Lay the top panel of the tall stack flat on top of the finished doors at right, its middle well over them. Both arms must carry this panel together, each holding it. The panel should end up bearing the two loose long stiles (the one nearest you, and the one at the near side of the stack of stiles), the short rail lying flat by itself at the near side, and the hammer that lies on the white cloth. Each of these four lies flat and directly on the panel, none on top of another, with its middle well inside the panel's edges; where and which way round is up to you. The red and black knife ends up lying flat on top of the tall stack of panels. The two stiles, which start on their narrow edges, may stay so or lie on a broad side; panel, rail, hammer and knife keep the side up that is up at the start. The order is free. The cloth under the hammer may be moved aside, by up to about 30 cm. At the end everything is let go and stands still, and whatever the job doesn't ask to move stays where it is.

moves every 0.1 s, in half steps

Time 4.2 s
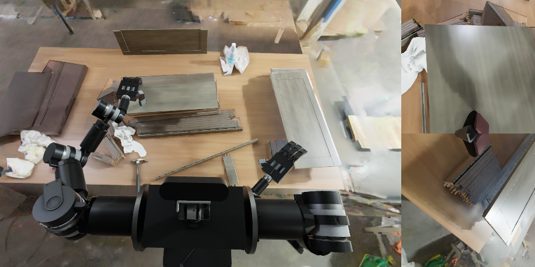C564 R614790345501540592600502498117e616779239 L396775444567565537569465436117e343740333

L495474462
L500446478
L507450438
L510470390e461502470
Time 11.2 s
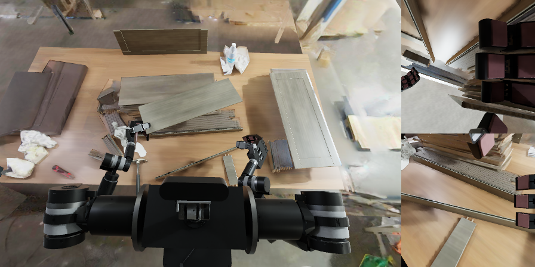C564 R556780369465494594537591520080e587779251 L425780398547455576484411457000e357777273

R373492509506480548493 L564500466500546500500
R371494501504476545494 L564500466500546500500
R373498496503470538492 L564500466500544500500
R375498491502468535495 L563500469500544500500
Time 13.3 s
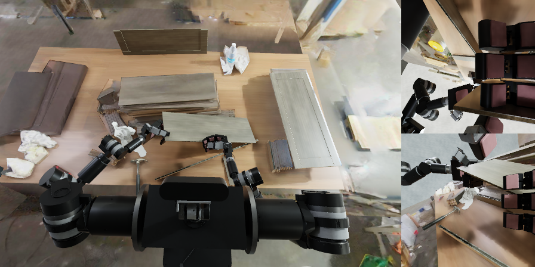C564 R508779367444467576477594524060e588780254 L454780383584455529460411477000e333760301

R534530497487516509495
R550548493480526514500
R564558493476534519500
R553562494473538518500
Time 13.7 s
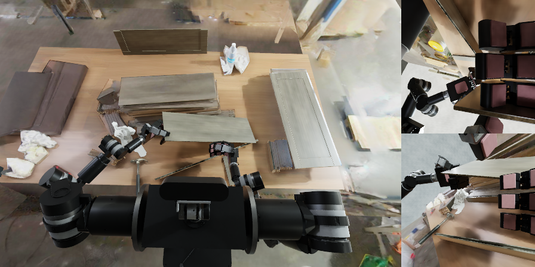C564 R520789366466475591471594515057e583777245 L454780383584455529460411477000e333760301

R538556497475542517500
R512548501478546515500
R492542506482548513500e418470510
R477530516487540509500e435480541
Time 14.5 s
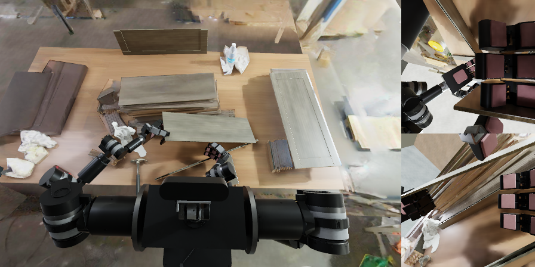C564 R514801376519492598467593514057e557767259 L454780383584455529460411477000e333760301

R459490561501504497500
R465494560
R467496559e505488596
R482496540502500499490
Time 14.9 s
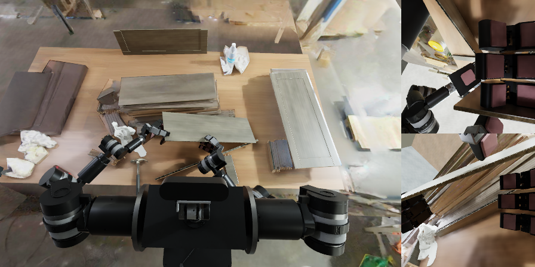C564 R507800388521491597468593515052e556765277 L454780383584455529460411477000e333760301

R496496524501500497490
R497504508500500500477
R496504502500500500475
R499506498500500500481
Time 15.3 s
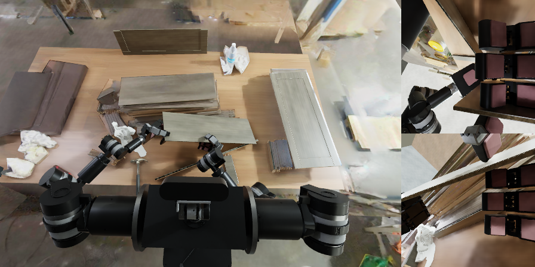C564 R506801390520491597468594515012e556765280 L454780383584455529460411477000e333760301

R497506499500500500477
R499506498e507502510
Re510504511
R503496501501498497500
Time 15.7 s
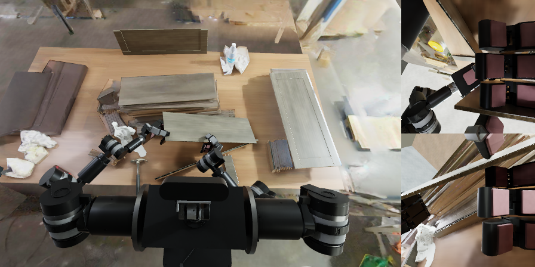C564 R506801389520491598468594515000e557765281 L454780383584455529460411477000e333760301

R504490503502498495500
R514478502506500490500 L504498500
R522466500509502487500 L511496499500502500500
R534452497512502483500 L523492497500504500500
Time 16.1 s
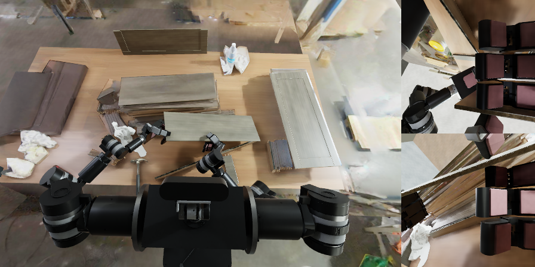C564 R510796389519484597477595520000e559766281 L456779383584454528460411478000e334760302

R541442493513500480500 L530488497500504500500
R548436489512502479500 L536484496500506500500
R552430488513504476500e530516512 L541482497
R547434488512502479500e532514520 L541484497500504500500e530510516
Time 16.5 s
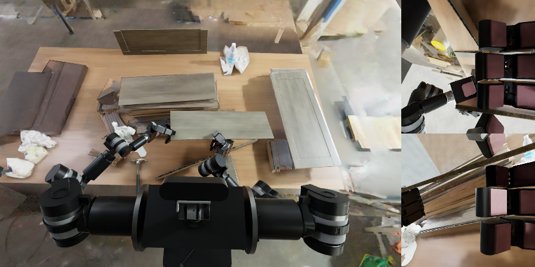C564 R520782387517473595494596528000e563769281 L464776382585454526459411479000e338761306

R542438490511502481500 L538486495500506500500
R530456492507502487500 L527490496
R519472493505500493500 L519492497
R510486497e514502515 L511496499
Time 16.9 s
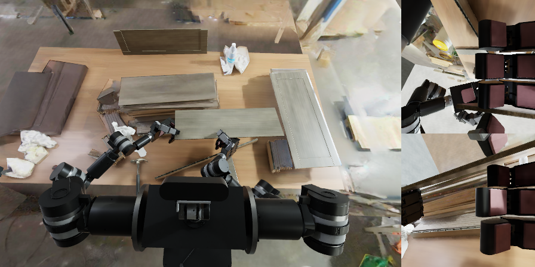C564 R526774385515467593502594533000e567770282 L469774382586454524458411480000e342762309

Re508500516
hold
hold
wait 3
R524500499 L525500501500504500500
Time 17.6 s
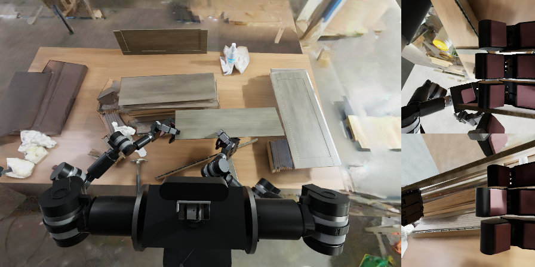C564 R527774385515467593502594533000e569771284 L470774382586454524458411480000e344762309

R550498497 L549498500
R579496497 L577496498500504500500
R596494495e576526500 L595498498500506500500
R605494490500504500500e581526498 L604498493500506500500
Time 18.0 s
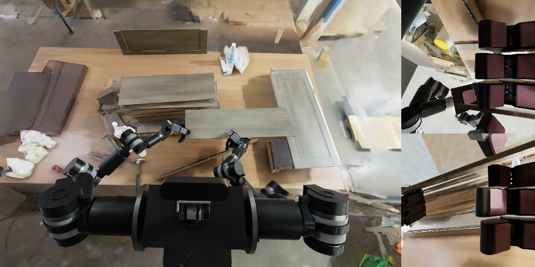C564 R544773384515467593502594533000e582776282 L487774381587455521458411482000e357764315

R607494487 L606498490500506500500
R607502482500504500500 L608500484502506499500
R609508477 L608504480502506499500
R608510471500504500500 L607508472
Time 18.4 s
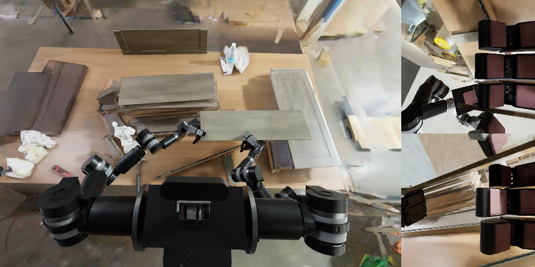C564 R567773380517467593503594533000e600780276 L510775378587454517457411483000e377766318

R607512465501506497500 L606510465500506500500
R603518456499506498500e573508426 L603516456498506501500
R601522448500506500500e571502413 L599518451
R596530437500506500500 L595522439500504500500
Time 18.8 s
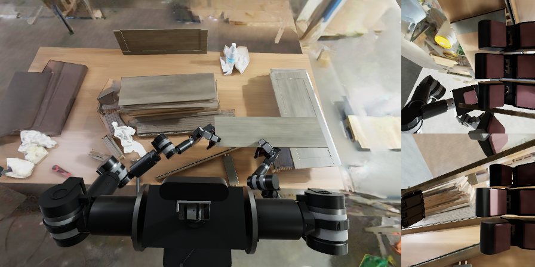C564 R588777369521467592504594533000e616781261 L531778369588455515457411484000e396767314

R590532429499506498500 L589526431
R583536423499506498500 L582532426
R578538419497506499500e562470391 L578534419499504498500
R576540415497506499500e555462386 L575536418
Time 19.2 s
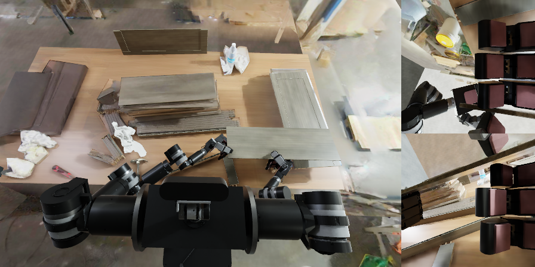C564 R606784353525466591506594533000e631776241 L548785353588454513456411485000e411770303

R576542415497506499500 L574536421
R565552423497504499500 L564546426
R554560433499504498500e529450410 L552558434500502500500
R528572457e491470428 L526566458
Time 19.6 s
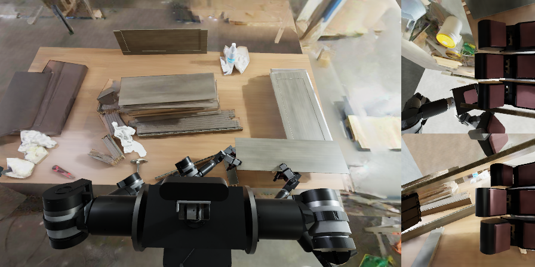C564 R618795339528466590507594533000e640767222 L560796340588454512456412485000e422770290

R507582474 L506568477
R501570488 L500560491
R500558496497502499500e447502470 L500550496
R499532498e450502471 L502524499
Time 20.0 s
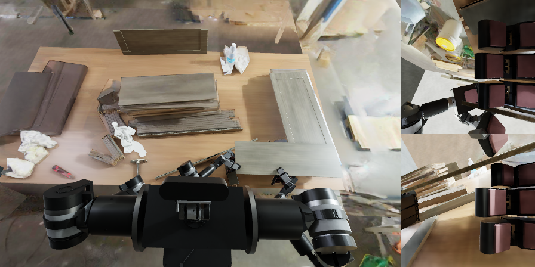C564 R618807337529466590508594533000e634766217 L560807337588455512456411485000e425769286

R502512495 L502506499
hold
hold
hold
R500500496500500500523
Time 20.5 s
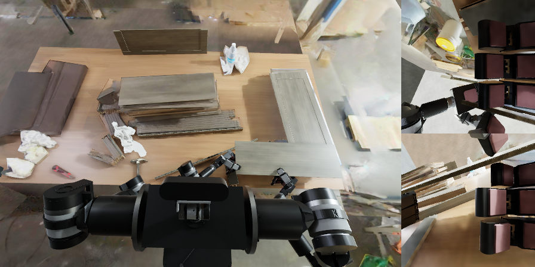C564 R618808337530467590508594533007e631766214 L561808337588454512456411485000e426769286

R499498494500500500523
R484498468499500498518e463484456
R470496444499500498506e413464414
R449500429496500504511
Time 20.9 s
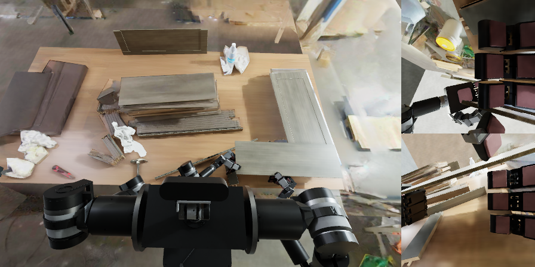C564 R613806329529467590508594533035e621762205 L561808337588454512456411485000e426769286

R434502426493498508510
R408500459488494512511
R391504487482494518508
R414498529492502511500
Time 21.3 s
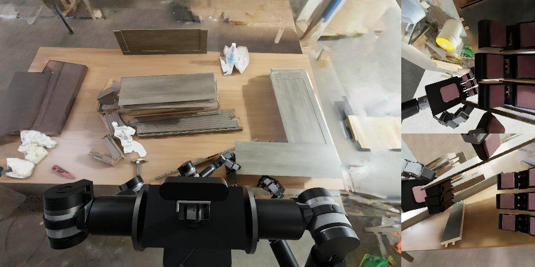C564 R594807323528477593498597524051e604757198 L561808337588454512456411485000e426769286

R444498554501512502500e390528544
R461498562505516497500e392526552
R473500558504518496500
R484500539503508496500
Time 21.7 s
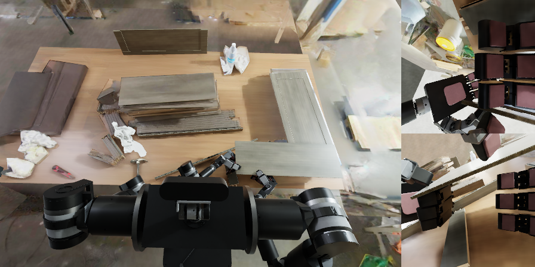C564 R587806334537474589503596527050e586763208 L561808337588454512456411485000e426769286

R493500521
R502504508500500500471
R501508502498500501471
R500510500498500501483
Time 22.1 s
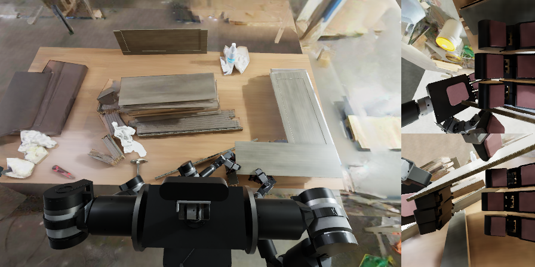C564 R586807336537474589503596527011e585764210 L561808337588454512456411485000e426769286

R500510500500500500479
R502508499
R502506499
R500504500
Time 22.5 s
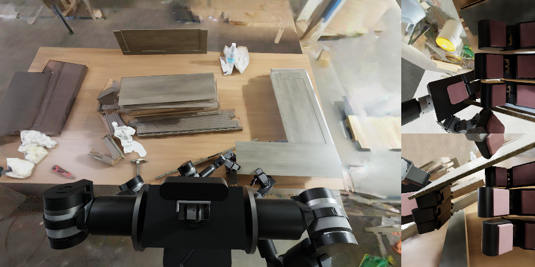C564 R587808336538474589503596527000e585764210 L561808337588455512456411485000e426769286

hold
hold
R499504498
R501504497
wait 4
L500498500500500500516
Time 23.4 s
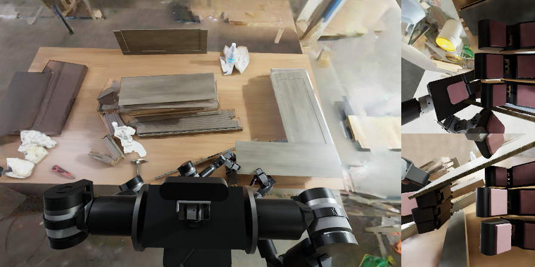C564 R587808336538474589503596527000e585764210 L561808337588454512456411485004e426769286

L500496500500500500516
L500496500500500500525
L500496500500500500516
L465496493500500500509
